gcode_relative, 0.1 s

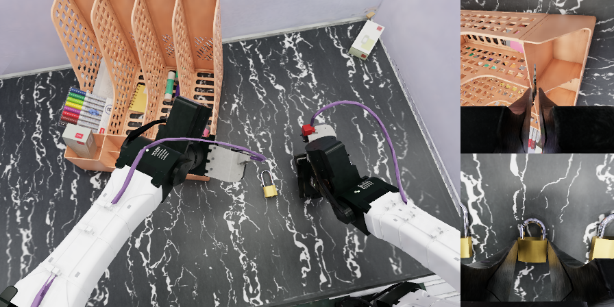R 308 -223 22, 56 1 -83, 1 -100 0, 37. L 410 48 118, 39 -24 -89, -83 34 -45, 6. Camera 146 -3 753, 34 -6 -94, -20 -98 -1

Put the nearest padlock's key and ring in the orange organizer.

T1 G91 G1 X0.0 Y0.0 Z0.0 A0.0 B0.0 C0.0 S0.0
T2 G91 G1 X0.0 Y0.0 Z0.0 A0.0 B0.0 C0.0 S0.0
